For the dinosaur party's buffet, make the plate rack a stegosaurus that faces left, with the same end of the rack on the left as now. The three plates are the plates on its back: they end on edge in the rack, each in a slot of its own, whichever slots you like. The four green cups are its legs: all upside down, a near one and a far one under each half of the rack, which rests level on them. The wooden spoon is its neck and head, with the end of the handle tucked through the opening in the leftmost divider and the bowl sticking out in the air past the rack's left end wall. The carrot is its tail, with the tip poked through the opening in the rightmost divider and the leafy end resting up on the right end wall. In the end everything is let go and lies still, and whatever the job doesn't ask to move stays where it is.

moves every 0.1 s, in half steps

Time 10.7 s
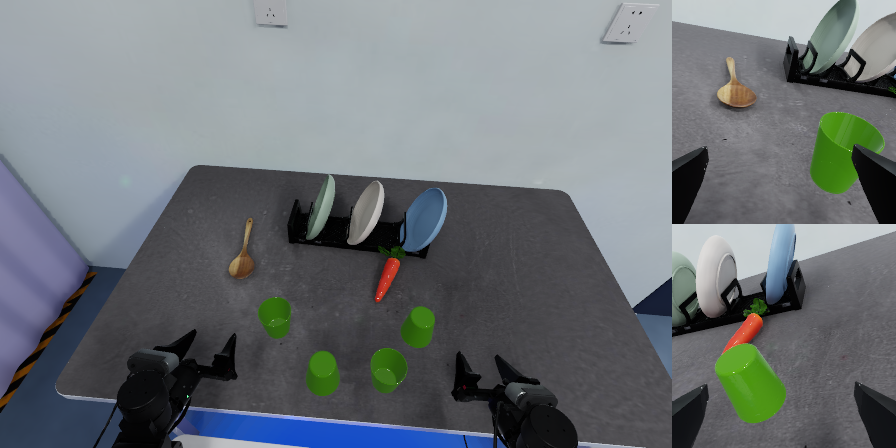C547 R572667320485520597594533507092 L440669330527523594595478478092

R484502531488504501494 L521502511483508511500
R468504560474506504494 L540502521463516523500
R457488599468514506486 L561494536448524538500
R446482624462518509489 L571494545437530546500
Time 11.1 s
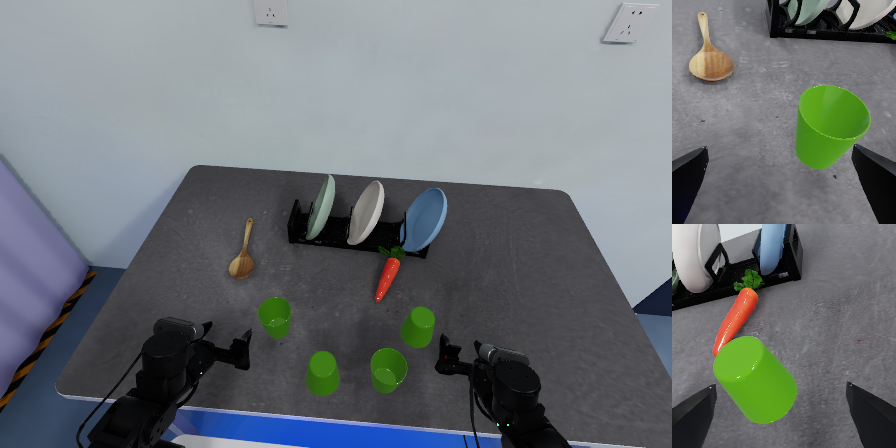C547 R564670333487543590594535497079 L449670334532554578595487471092

R439490632457518509484 L575504543431532551500
R441502628450518507489 L571512537429532551500
R440518622444518506484 L554514522441526542500
R440528616440518506488 L539514511452522533500
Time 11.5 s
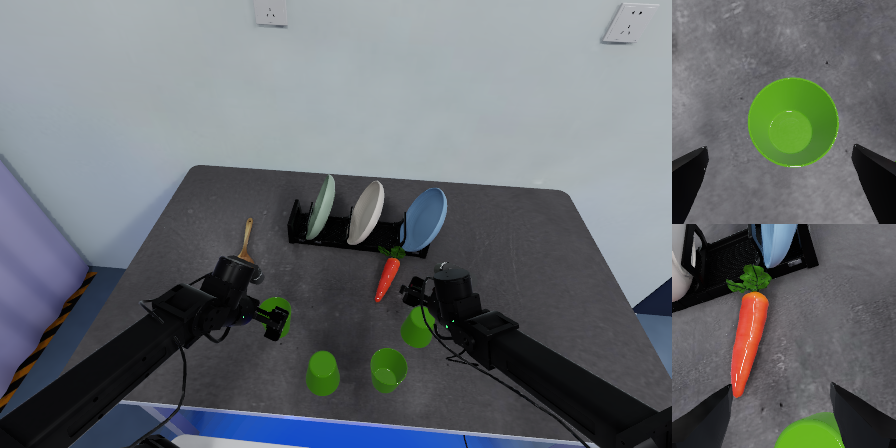C547 R551669360493569572591534477059 L462671342523587543590498456092

R443542608442518506493 L516508499473512518500
R445556598442516506500 L504506494488506507500
R459558571452512503500 L498502494
R473550546462508501500
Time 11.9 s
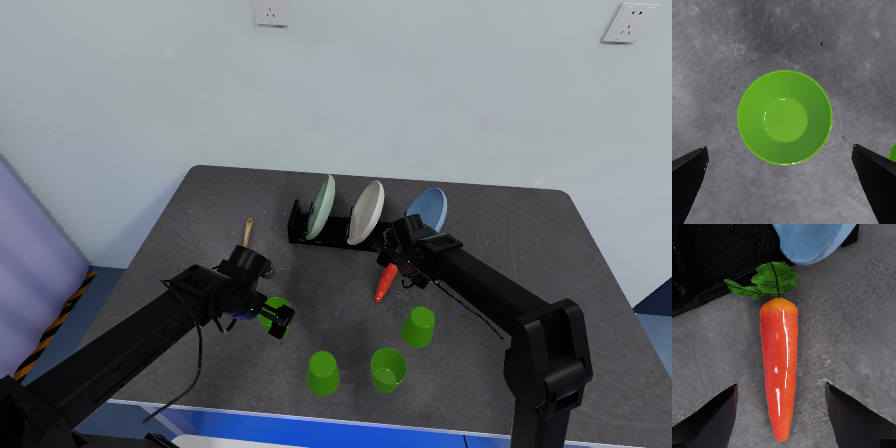C547 R540677379495587549587528460055 L463671341519592535588499453092

R489530519478506500500
R500518500490502499500
R504510498
R502508502
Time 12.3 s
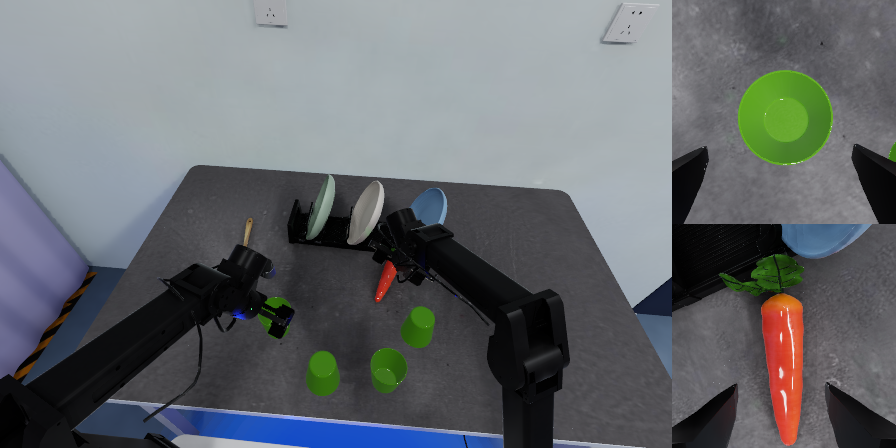C547 R539679381495590544587525457055 L463671341519592535588499453092

R502508500
R502508500
R502508500
R502506500
hold
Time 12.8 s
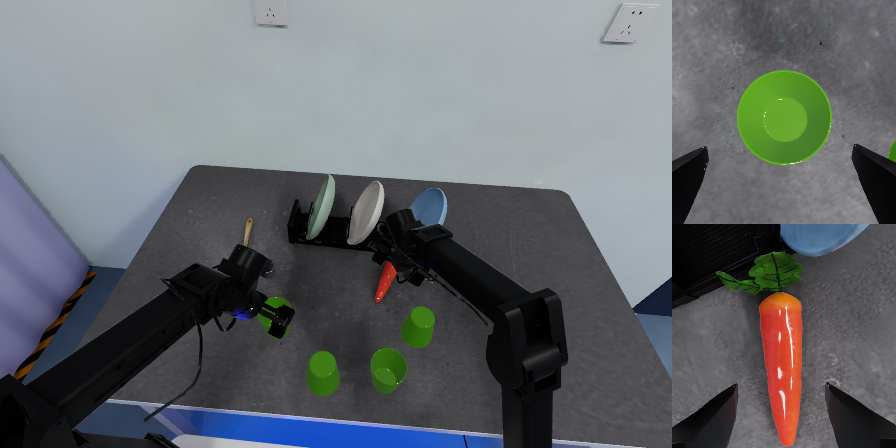C547 R539680380496590543587525457055 L463671341519592534588499453092

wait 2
R503524512500498500500 L507524510
R504546524500494500500 L511548519
R500558530500492500500 L516562523
R494558528500494502500 L516562525
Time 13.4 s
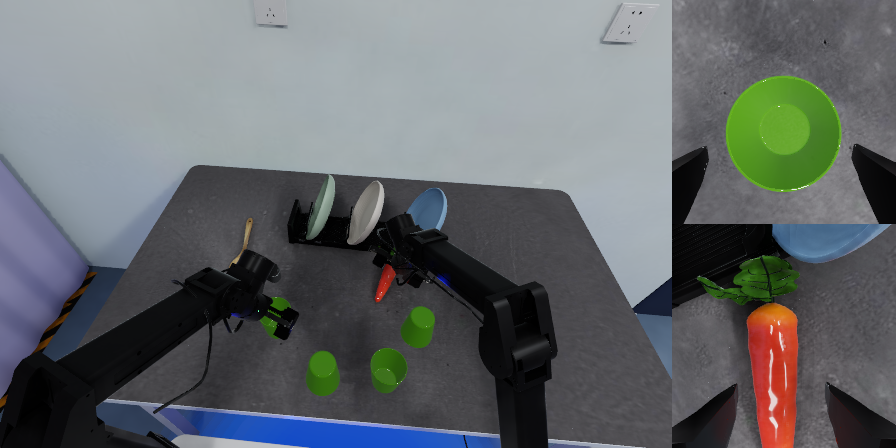C547 R540689384496591542588523458055 L465680344519592533588499452092

R490546527 L514552525
R492536523 L511544521
R493518515502498502460 L507524512502498500465
R495504508502498502460 L502508504502498500465
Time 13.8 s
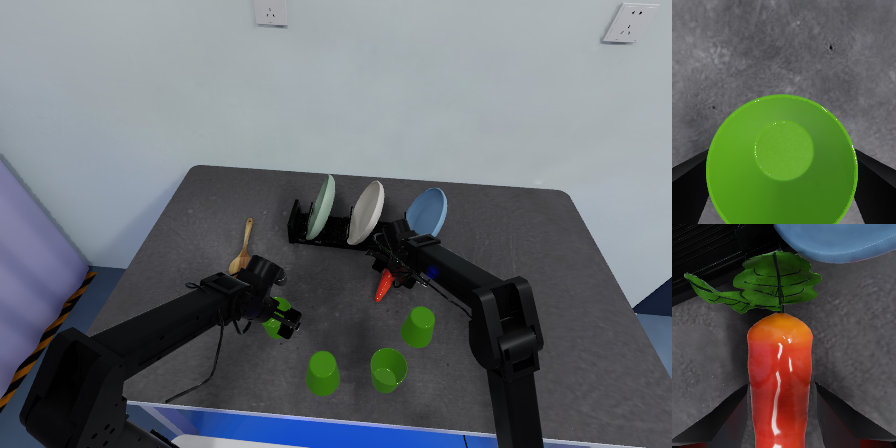C547 R539695387495591542588524459037 L467687347519592534588499452075

R496498504502498502474 L500502500502500500479
R496498502502498502482 L500504500500500500485
R496498502502498502483 L500502500500498500485
R496500500500498500484 L498502500500498500485
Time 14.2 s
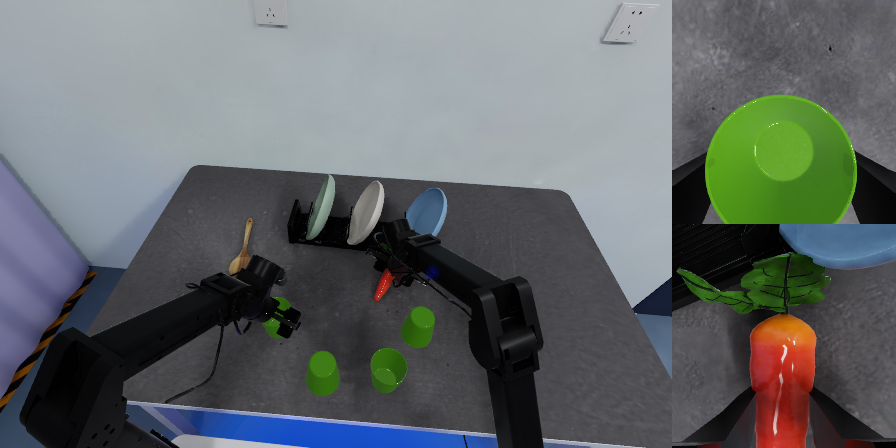C547 R539695388494590542588525459031 L467687347520592534588499452073

R498500498500498500485 L498502500
L500502500
hold
R498480476 L500478500
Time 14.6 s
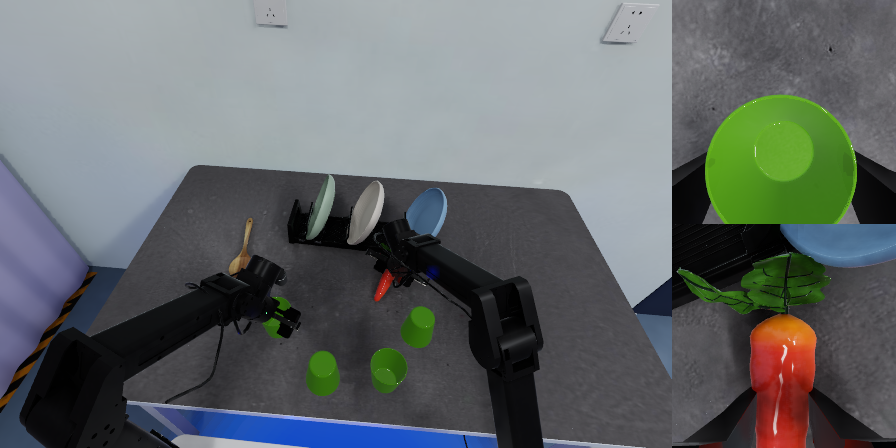C547 R539695387494591542588524460030 L467687347519592534588499453073

R497460452 L500454498
R512426439502508500490 L522434495494494476490
R527404432502516500490 L543430491487490451490
R556400432500526498490 L561440484479486433490
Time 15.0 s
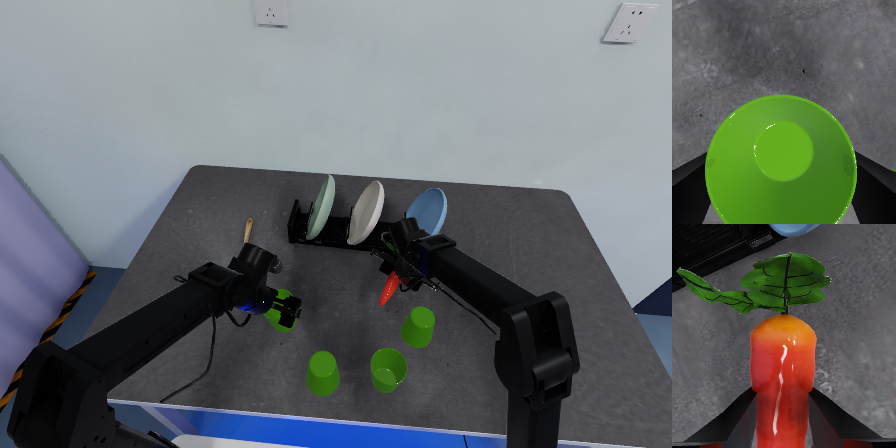C547 R541680376495590544586526456030 L472677347535588531588480458073

R574406437498534498490 L569446483477484425490
R604438439496546498490 L573448485479484421490
R622464442496554498490 L571448485479484421490
R637488447498560498490 L571444487479484421490
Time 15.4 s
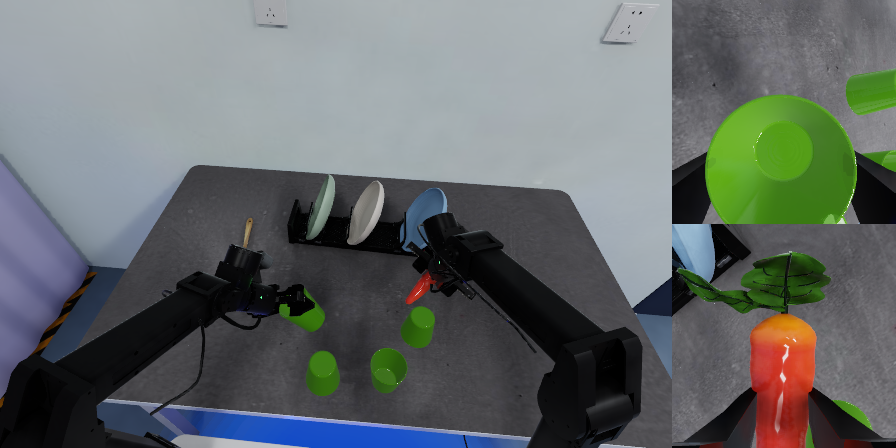C547 R561668365508590543570525433029 L485669343570567526572435475073

R637496451498560498490 L570440491481484421490
R637500455500562498490 L570436493481482421490
R637500453500562498490 L570432493480482419490
R634520463500560498490 L564432494483484423490
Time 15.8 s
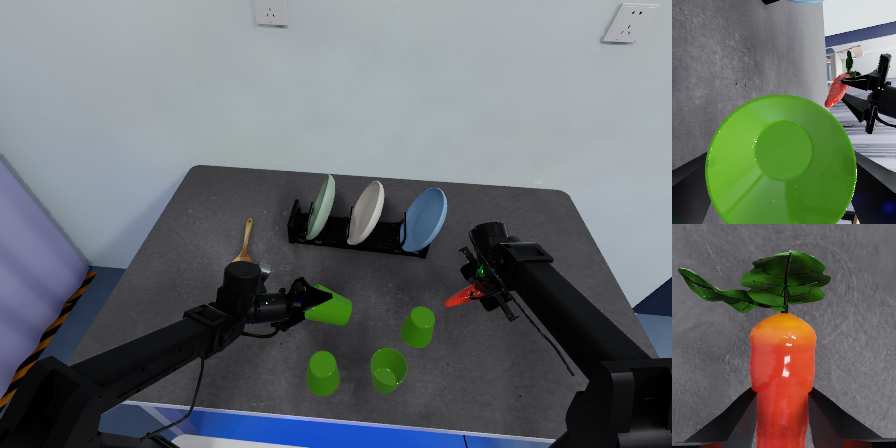C547 R587668356524590536539525411029 L499660341590531530535406493073

R630538473500558498490 L558434496485486429490
R606568493500546498490 L542446499490488445490
R583586508500536498490 L530454502493488456490
R549586513502522498490 L514470503496492474490
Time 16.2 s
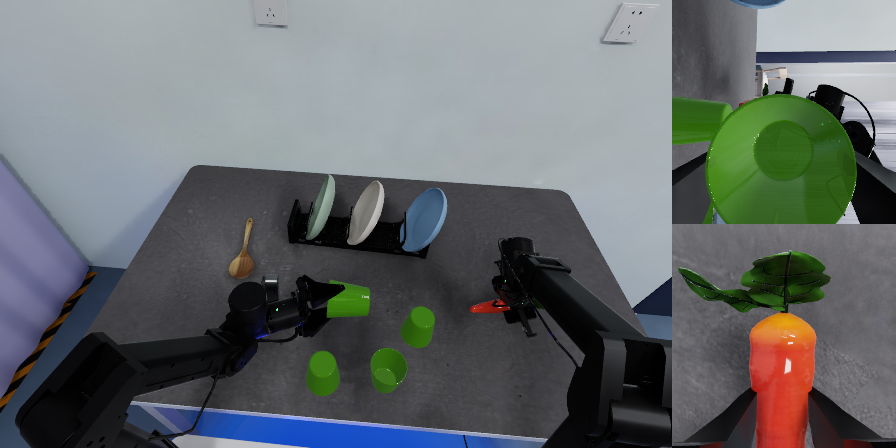C547 R606682355532591526513523404029 L507653340593504536503400502073

R531576510504514498490 L504484502499496488490
R517560507504508496490 L500490504
R510552503 L500496502
R506526502
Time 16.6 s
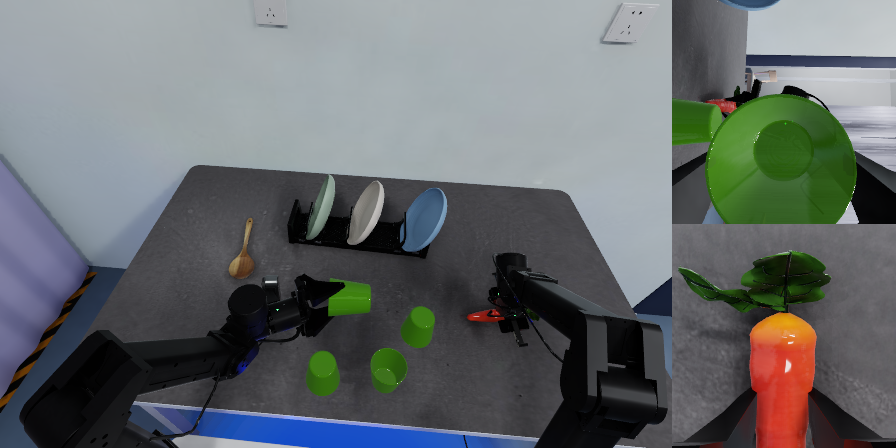C547 R608694356534590526510524403029 L507651341593501537500400503073

R506508502
R506498500
R504500498
R504500496
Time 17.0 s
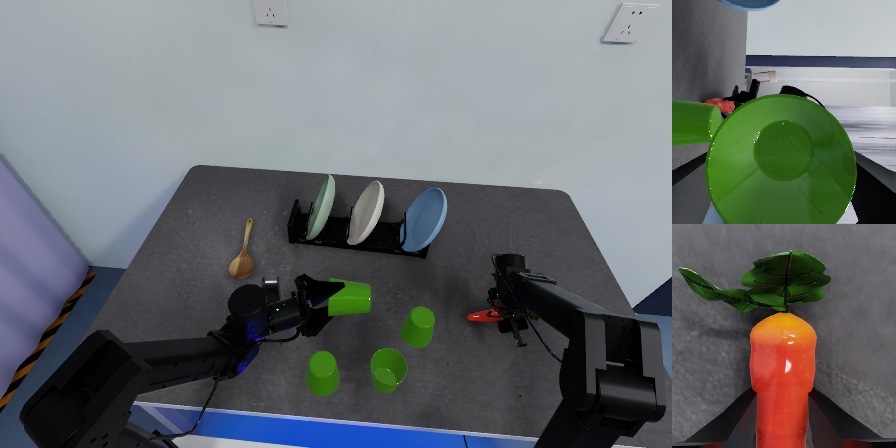C547 R608695356534590527510525404029 L507651341593501537500400503073

R504500496
R504500496
hold
hold
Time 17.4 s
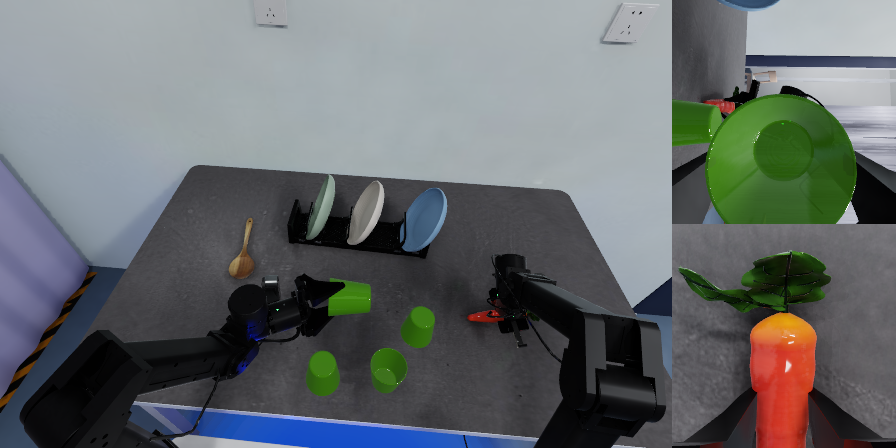C547 R609695356535590526509525404029 L507651341593501537500400502073

hold
R500500500498500500530
R500500500498500500530
R500500500500500500520
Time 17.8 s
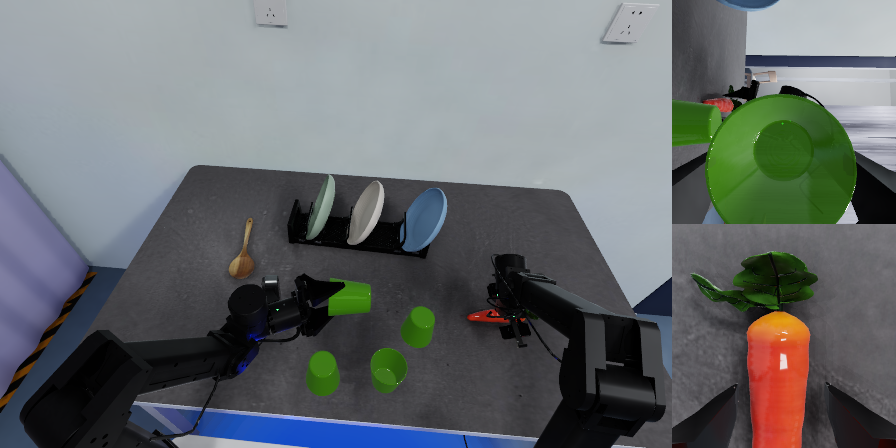C547 R609695356535590526509524403056 L507651341593501537500400502073

hold
hold
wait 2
R487472493
R475444484502498502500
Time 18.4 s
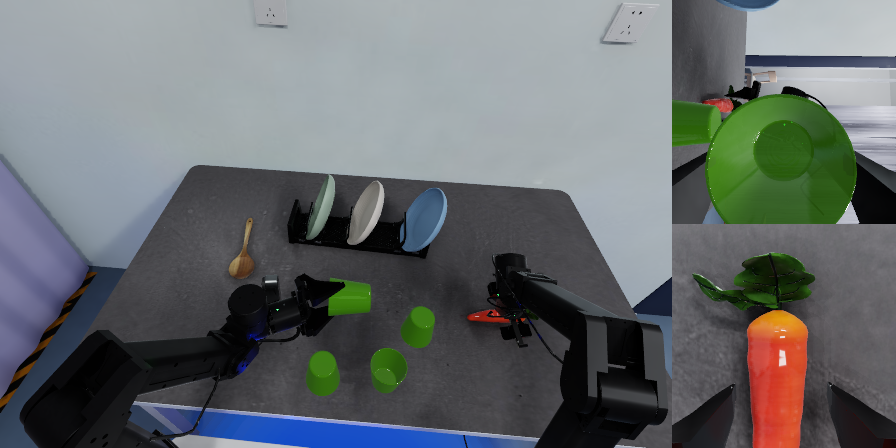C547 R608694355535590526509524403057 L507651341593501537500400502073

R432430475515480517500
R398432471530464532500
R370442471539450543508
R362444477545444547508
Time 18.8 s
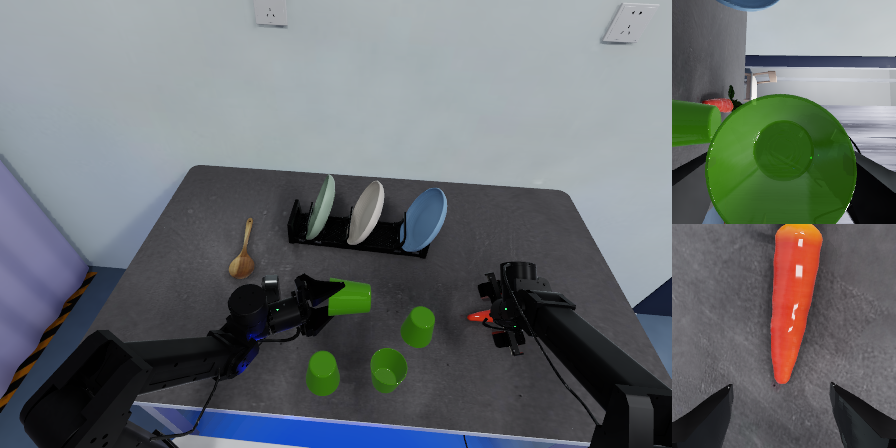C547 R589679348509587549521546414063 L507651341593501537500400502073

R358442480549440549508
R356438480551440549505
R356434478551440549507
R356432476553440548505
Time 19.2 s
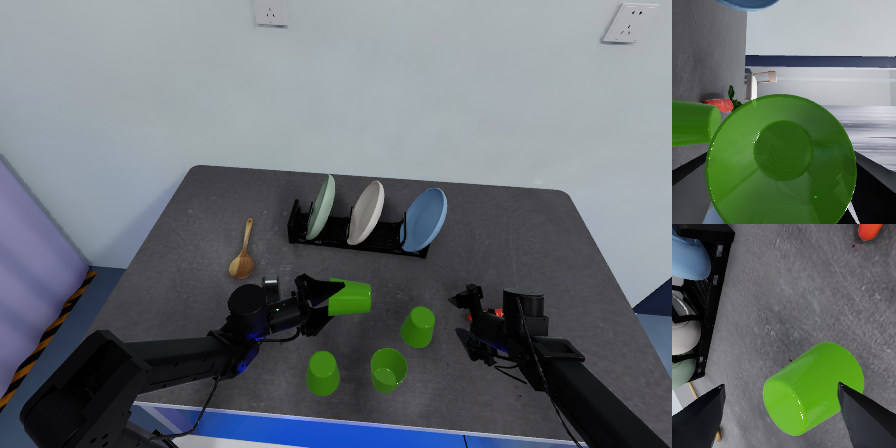C547 R562670343463564567528577443072 L507651341593501537500400502073

R358428474553442548506
R358424470554442550500
R364420469554442550506
R370420469553444548500
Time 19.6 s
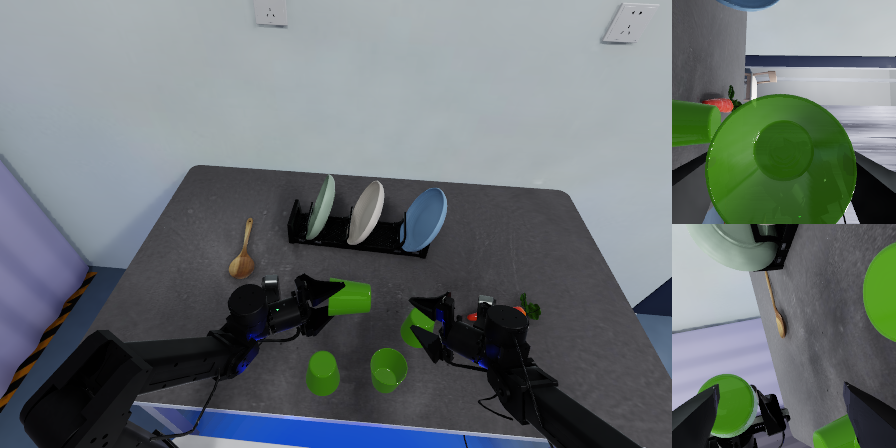C547 R536660338425526561515596477079 L507651341593501537500400502073

R398428473547456539500
R424438475538466531500
R459458485523480518500
R483476487513490507500
